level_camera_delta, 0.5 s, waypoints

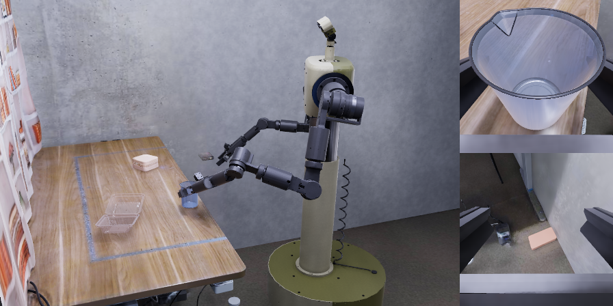R -69 971 2512, -73 68 5, 7 1 100, 78. L -169 803 1741, -56 52 65, 76 -1 65, 78. Base. Camera 863, 0 34 94, 100 0 0

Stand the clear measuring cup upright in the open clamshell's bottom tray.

R500500500 L499500502500500500496 B500500500
